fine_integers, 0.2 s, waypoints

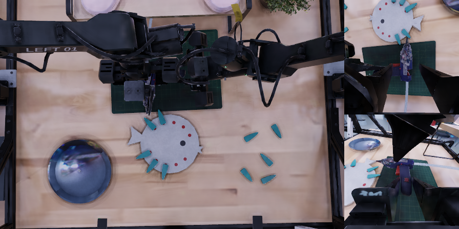R 33 -13 72, -2 85 -52, 99 9 9, 26. L 10 59 98, -24 -11 -97, 3 99 -11, 55. Camera -115 -5 844, 6 0 -100, -2 -100 0
3346,-1310,7158,-14985,-17232,-9385,2571,953,5902,9830,-568,-28998,1621,5534

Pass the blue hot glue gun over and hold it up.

3313,-1346,7087,-15010,-17231,-9377,0,527,5782,8341,-562,-29011,1623,4636
